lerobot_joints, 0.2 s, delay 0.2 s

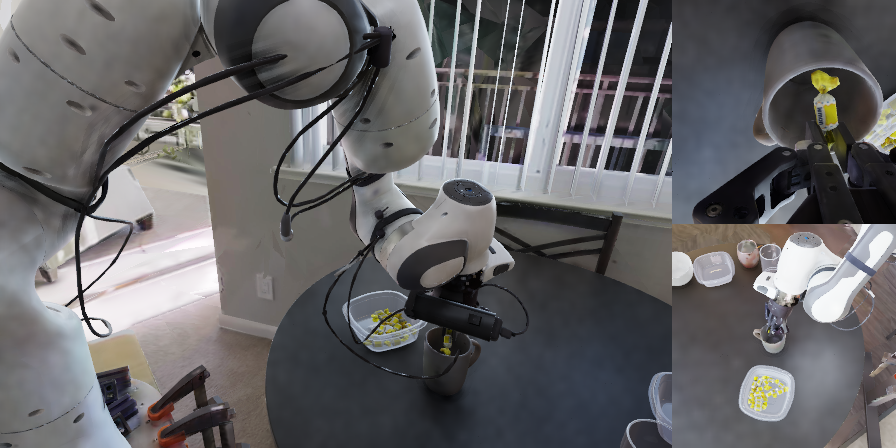R joints -33 41 25 -120 -7 170 -37, 631 -43 125, 27 19 -94, -49 87 3, 13. Camera 55 -484 660, 52 75 -42, 83 -56 2
{"j1.pos": -33.1, "j2.pos": 41.4, "j3.pos": 25.2, "j4.pos": -119.9, "j5.pos": -7.0, "j6.pos": 170.4, "j7.pos": -36.9, "grip.pos": 15}

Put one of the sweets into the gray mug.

{"j1.pos": -31.3, "j2.pos": 46.1, "j3.pos": 22.8, "j4.pos": -117.5, "j5.pos": -8.1, "j6.pos": 174.5, "j7.pos": -38.2, "grip.pos": 0}
